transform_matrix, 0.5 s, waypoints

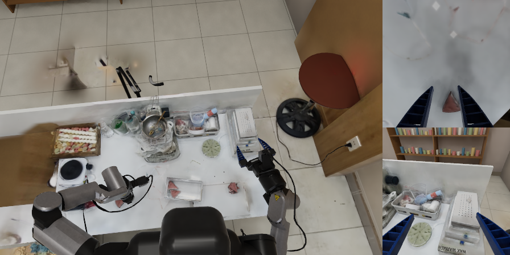R 439 -304 258, 92 29 -26, 30 -95 0, 102. L 286 275 48, 1 0 -100, -90 -44 0, 39. Camera 77 -20 1347, 39 -2 -92, -5 -100 0
right matrix: 0.248 0.301 0.921 0.439 0.078 -0.954 0.291 -0.304 0.966 -0.001 -0.260 0.258; gripper: 0.102
left matrix: 0.443 -0.896 0.005 0.286 -0.896 -0.443 -0.002 0.275 0.004 -0.004 -1.000 0.048; gripper: 0.039

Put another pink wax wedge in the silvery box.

left matrix: 0.440 -0.898 0.002 0.253 -0.898 -0.440 -0.004 0.316 0.005 0.001 -1.000 0.038; gripper: 0.040
